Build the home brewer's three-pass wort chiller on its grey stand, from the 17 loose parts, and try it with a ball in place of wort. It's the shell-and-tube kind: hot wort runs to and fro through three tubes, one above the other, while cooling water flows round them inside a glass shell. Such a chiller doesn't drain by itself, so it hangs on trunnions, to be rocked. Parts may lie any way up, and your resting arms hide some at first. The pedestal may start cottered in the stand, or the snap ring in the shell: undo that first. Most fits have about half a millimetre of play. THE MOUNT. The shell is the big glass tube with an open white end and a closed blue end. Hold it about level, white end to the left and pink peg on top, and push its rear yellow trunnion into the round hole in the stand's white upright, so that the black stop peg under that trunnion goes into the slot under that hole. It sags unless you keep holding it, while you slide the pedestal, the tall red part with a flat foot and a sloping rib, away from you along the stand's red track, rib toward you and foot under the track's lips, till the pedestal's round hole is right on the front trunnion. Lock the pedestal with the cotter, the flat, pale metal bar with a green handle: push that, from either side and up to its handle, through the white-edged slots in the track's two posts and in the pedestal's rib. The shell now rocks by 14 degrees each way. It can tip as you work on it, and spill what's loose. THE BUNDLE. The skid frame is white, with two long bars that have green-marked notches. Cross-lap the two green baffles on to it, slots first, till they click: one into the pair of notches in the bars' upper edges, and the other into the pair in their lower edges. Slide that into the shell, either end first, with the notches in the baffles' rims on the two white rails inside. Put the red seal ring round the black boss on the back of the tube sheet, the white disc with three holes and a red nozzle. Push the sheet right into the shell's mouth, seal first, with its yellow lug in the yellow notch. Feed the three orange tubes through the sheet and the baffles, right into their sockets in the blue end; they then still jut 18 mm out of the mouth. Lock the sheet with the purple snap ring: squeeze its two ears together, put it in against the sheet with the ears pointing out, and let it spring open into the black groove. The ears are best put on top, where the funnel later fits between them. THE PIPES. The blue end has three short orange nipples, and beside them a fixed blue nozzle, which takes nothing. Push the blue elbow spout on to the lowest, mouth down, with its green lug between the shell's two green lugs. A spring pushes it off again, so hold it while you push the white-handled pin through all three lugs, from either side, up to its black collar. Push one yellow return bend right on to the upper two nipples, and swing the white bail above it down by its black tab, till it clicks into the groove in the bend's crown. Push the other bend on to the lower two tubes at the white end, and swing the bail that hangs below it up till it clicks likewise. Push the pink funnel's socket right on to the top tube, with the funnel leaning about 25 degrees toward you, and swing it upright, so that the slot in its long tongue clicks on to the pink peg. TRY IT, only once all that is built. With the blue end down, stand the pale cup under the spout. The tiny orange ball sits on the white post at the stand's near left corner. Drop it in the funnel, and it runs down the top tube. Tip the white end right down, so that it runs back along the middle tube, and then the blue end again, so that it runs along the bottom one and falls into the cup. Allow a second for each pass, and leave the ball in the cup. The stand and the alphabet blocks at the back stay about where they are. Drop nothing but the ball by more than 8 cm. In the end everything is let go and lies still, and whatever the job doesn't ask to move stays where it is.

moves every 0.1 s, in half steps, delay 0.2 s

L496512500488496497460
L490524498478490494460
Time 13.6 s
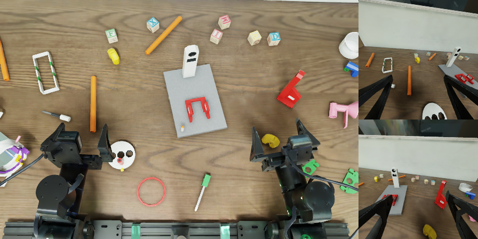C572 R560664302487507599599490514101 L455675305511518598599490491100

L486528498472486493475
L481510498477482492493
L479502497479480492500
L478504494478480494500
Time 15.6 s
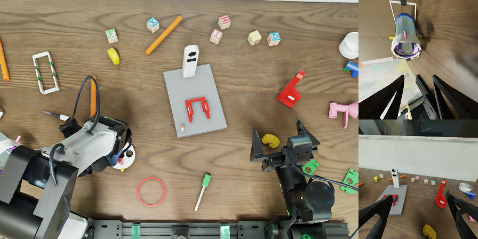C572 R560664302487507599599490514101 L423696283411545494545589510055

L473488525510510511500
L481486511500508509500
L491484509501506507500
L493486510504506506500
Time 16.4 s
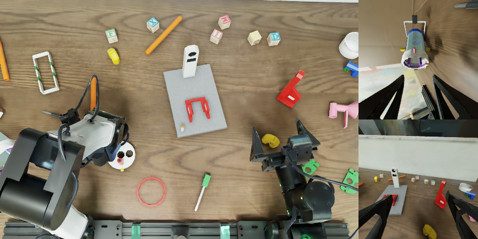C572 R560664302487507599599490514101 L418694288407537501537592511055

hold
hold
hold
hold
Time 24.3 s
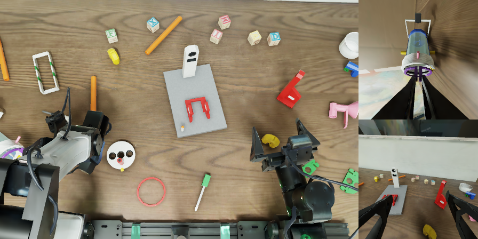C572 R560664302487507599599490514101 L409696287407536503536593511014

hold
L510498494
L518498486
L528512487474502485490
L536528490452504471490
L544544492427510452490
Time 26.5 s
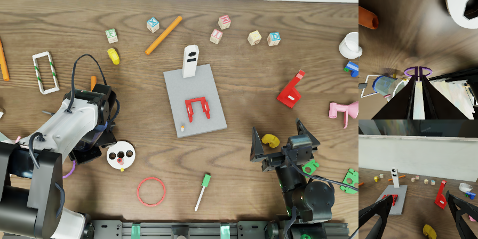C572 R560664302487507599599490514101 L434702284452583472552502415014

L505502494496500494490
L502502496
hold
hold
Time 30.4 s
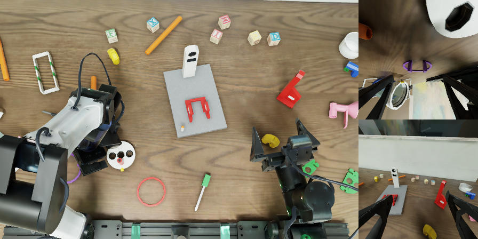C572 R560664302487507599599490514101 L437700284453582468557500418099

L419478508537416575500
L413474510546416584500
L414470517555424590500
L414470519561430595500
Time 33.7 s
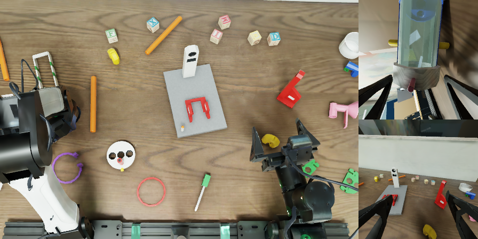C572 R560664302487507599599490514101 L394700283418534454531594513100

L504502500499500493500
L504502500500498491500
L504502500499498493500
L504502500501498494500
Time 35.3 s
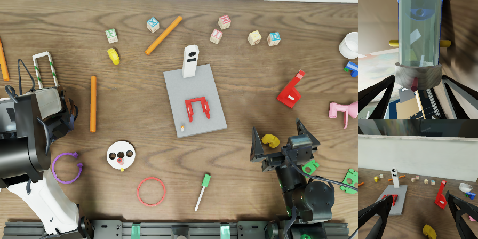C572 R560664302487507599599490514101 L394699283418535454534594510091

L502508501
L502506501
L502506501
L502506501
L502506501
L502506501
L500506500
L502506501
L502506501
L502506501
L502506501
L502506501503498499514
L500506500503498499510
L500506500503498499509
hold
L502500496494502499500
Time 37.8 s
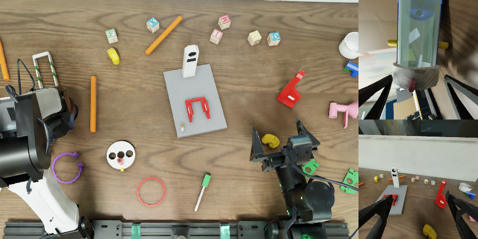C572 R560664302487507599599490514101 L396700283419537454535593514101

L513490506505514494500
L513490502503516493500
L512490497497518492500
L509488495497518492500
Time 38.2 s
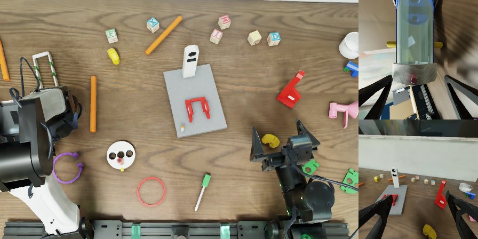C572 R560664302487507599599490514101 L398701285419541459537591519101

L509486495495518491500
L509486495494518493500
L510486494494518495500
L505486494493516497500
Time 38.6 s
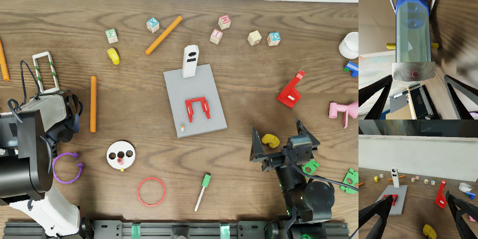C572 R560664302487507599599490514101 L399700286418546466542589519101

L493482488492510503500
L481478484491506509500
L478480485491506509500
L480482486492506507500
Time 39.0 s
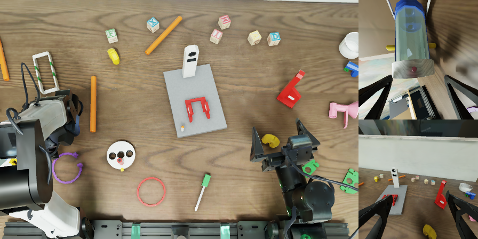C572 R560664302487507599599490514101 L399700286418547469544588518101

L485484486490506506500
L487486485491506505500
L489486486491504505500
L491486487491504505500
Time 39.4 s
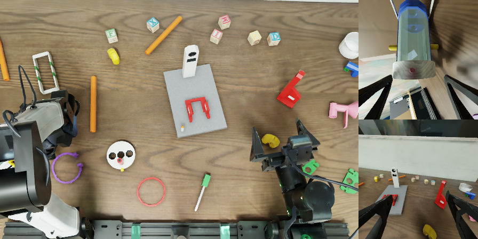C572 R560664302487507599599490514101 L397700285416546469542589518101

L493486488494504504500
L493486488494504504500
L495486487494504504500
L495486487492504503500
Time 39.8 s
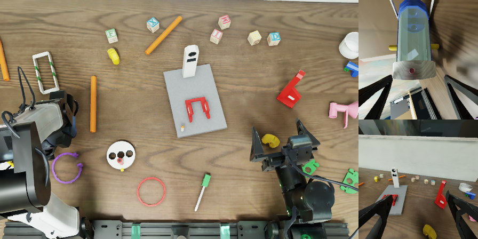C572 R560664302487507599599490514101 L397700285416546470542589517101

L494486488494502504500
L494488493
L495488496499500506500
L496488498499502506500
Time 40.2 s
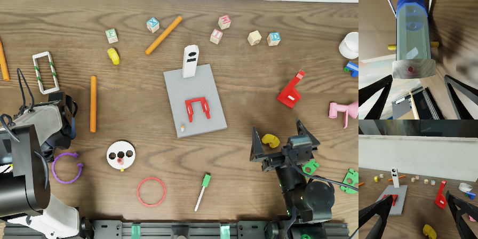C572 R560664302487507599599490514101 L397700284417546469544589514101

L497488501501502507500
L496488503501502507500
L496490505499502506500
L496492505
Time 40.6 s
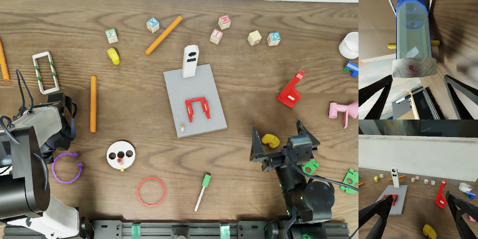C572 R560664302487507599599490514101 L397700283417546469544589514101

L497494505
L498496504
L498498504
hold
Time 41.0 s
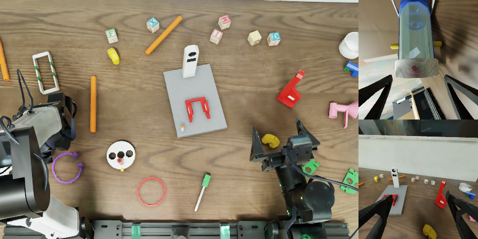C572 R560664302487507599599490514101 L396699283416544469542590514101

hold
hold
L505506504502494496500
L506512507502490492500
L506514512505488494500
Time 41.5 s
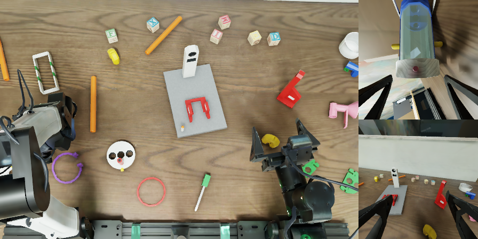C572 R560664302487507599599490514101 L396698283415543469541590513101

L506516510505486494500
L508514506505486494500
L507514508507486494500
L507514508507486494500
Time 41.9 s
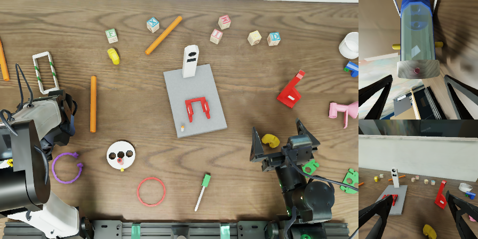C572 R560664302487507599599490514101 L396698284417544465541590515101

L508514506507486494500
L502508501506492496500
L496504498504498500500
L494506495
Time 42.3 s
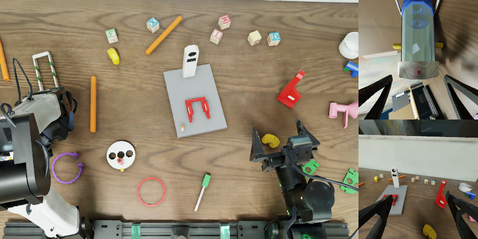C572 R560664302487507599599490514101 L397698285419545463541589519101

L491506491
L493504488
L493502488
L494502490
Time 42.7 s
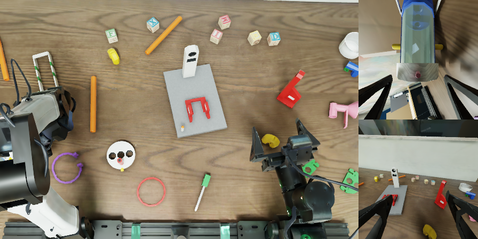C572 R560664302487507599599490514101 L396698285419545463541589520101

L495502491
L497502492
L499502493
L499502493
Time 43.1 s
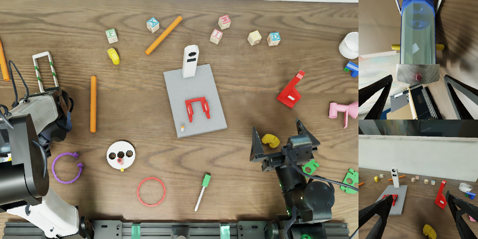C572 R560664302487507599599490514101 L395699285419545463541589520101

L501500494
hold
hold
hold
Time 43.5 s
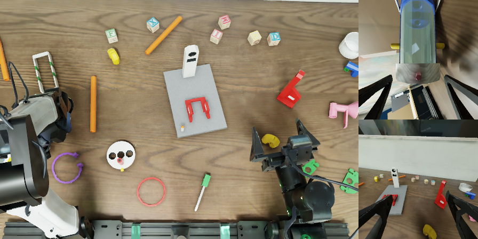C572 R560664302487507599599490514101 L395699284419545463541589519101

hold
L498502499
L495502497
L495502497
L495502497
L494502499
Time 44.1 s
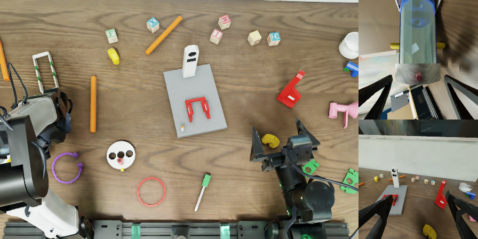C572 R560664302487507599599490514101 L395699284419545462541589519101

L494502499
L494502499
L494502499
L492502498
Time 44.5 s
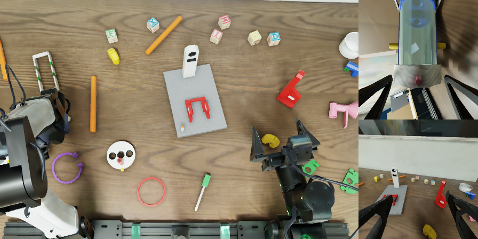C572 R560664302487507599599490514101 L394700283419546462541589520101

L493500497
L495500497
L494500499
L496500500
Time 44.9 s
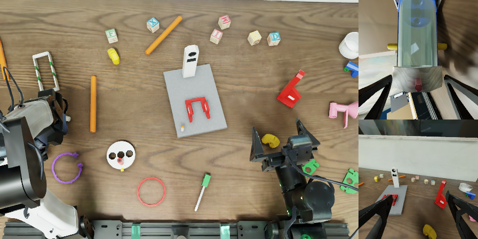C572 R560664302487507599599490514101 L393700283419546462541589519101

hold
hold
hold
hold
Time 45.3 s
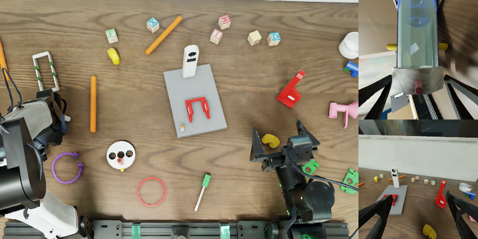C572 R560664302487507599599490514101 L392700283419546462542589519101

L498500499
L495502497
L493502497
L493502497
L495502497
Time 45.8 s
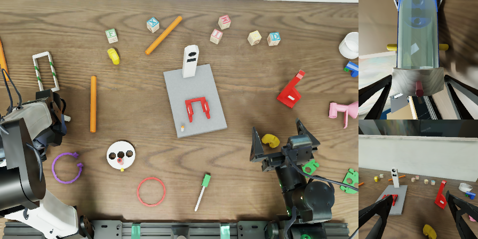C572 R560664302487507599599490514101 L391701283419545463541589520101

L495504497
L495504497
L495502497
L495502497
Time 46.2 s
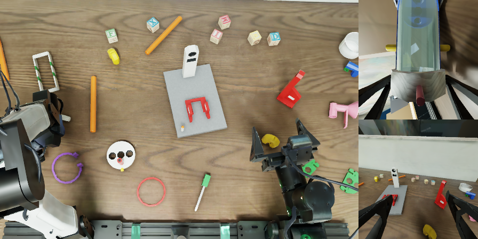C572 R560664302487507599599490514101 L390701282419545463541589520101

L495502497
L495502497
L495502497499500502500
L496502498
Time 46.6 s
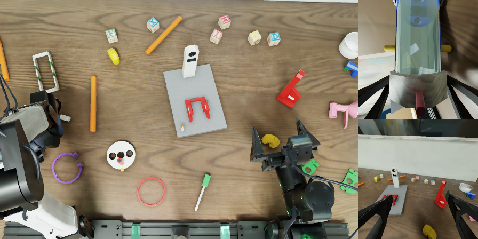C572 R560664302487507599599490514101 L389701282419545463541589520101

hold
hold
hold
hold
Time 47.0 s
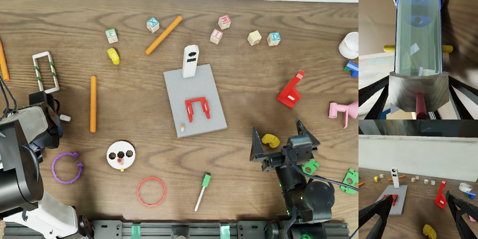C572 R560664302487507599599490514101 L389701282419545463540589520101

L500502500500500500460
L500502500498500499460
L500502500498500499460
L500502500498500499460
L500502500498500499460
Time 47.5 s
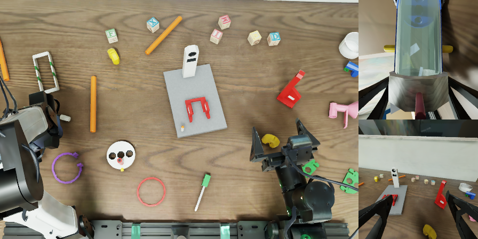C572 R560664302487507599599490514101 L389702282419545463540589520094

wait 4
L497486505
L497472512502500501490
L497454512
L497438512505500503490
L496424514511500505490
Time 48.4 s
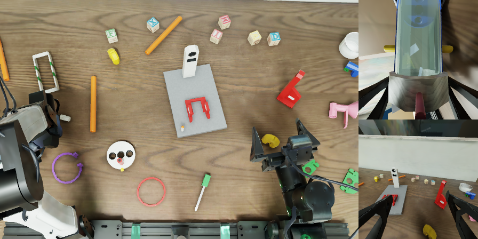C572 R560664302487507599599490514101 L389700281419545461542589516094

L491414520515500510490
L488420521518500513490
L489430515517500515490
L490446511515500516490
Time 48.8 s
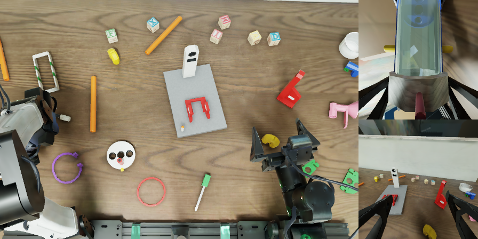C572 R560664302487507599599490514101 L391693280422548460546588514094

L490456513515500516490
L488460516515500516490
L488460516515500516490
L488460516515500516490
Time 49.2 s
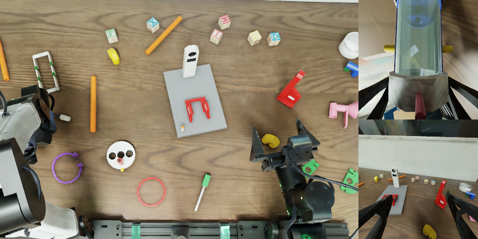C572 R560664302487507599599490514101 L391691279422548460546588514094

L488460516515500516490
L489464515515500516490
L490472511509500513490
L493482506505498509490
L496492503504498506490
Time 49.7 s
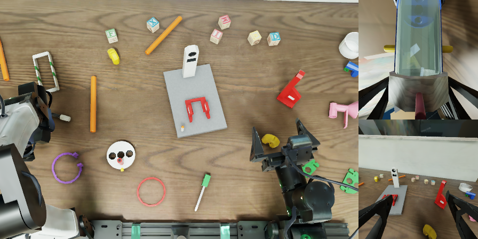C572 R560664302487507599599490514101 L390688281420546462543589518094

hold
hold
hold
hold
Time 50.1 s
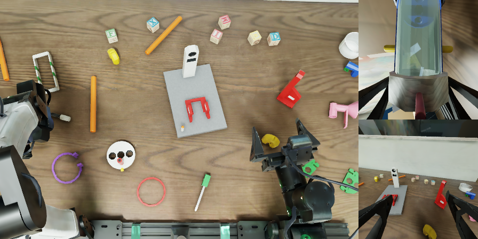C572 R560664302487507599599490514101 L389686282419545463540589521094

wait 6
L514506522499510484490
L528510544499518471490
L551500584501534452490
L570486618507548439490
